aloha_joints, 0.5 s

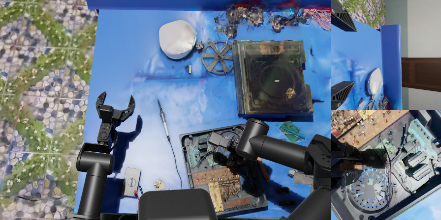R joints -71 -50 108 -102 -58 59 7, 352 -263 24, 0 0 -100, 91 -41 0, 26. L joints -2 12 -6 -90 9 11 -3, 595 226 170, 96 -13 -24, -14 -99 -2, 108. Camera 72 9 1351, 35 2 -94, 2 -100 -1
[-0.038, 0.209, -0.108, -1.577, 0.159, 0.196, -0.044, 1.00, -1.232, -0.876, 1.878, -1.772, -1.004, 1.022, 0.119, 0.24]

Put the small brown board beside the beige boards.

[-0.038, 0.209, -0.108, -1.577, 0.159, 0.196, -0.044, 1.00, -1.316, -0.932, 1.818, -1.928, -1.120, 1.162, 0.065, 0.13]
